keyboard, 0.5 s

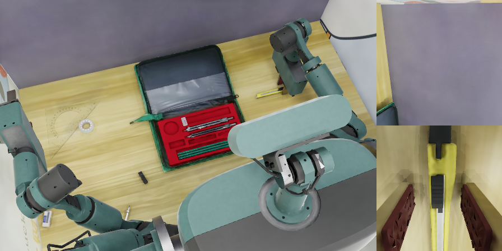R 297 1176 754, 0 100 0, 28 0 -96, 29. L -374 858 484, -34 35 88, -12 -94 32, 86. Camera 1196, 0 89 46, 100 0 0

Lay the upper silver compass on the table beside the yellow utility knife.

R> a4 r27 s5 x14
